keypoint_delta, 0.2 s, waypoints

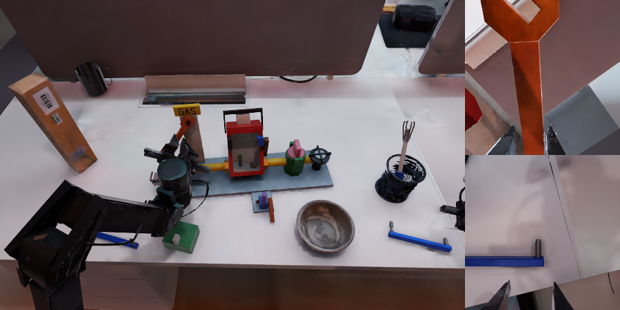R 477 610 282, 7 97 25, 96 0 -29, 27. L -164 571 522, -13 7 99, -82 -57 -7, 14. Camera 707, -3 77 63, 100 4 0

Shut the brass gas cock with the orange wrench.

R500500500495500501504501499 L497489494507510499480499497
